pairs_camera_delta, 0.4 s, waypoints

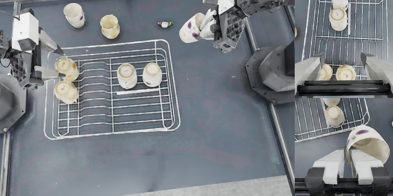R 139 -168 665, -56 23 80, 12 -93 35, 5. L -227 -87 640, 66 13 74, 15 94 -29, 61. Camera 794, -2 -33 -94

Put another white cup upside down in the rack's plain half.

R: position x=-45 y=+45 z=-24 rotation rx=+0.3 ry=-27.8 rz=+0.7 grip=-5 | L: position x=+71 y=-9 z=+3 rotation rx=+3.8 ry=+26.5 rz=-7.6 grip=+1
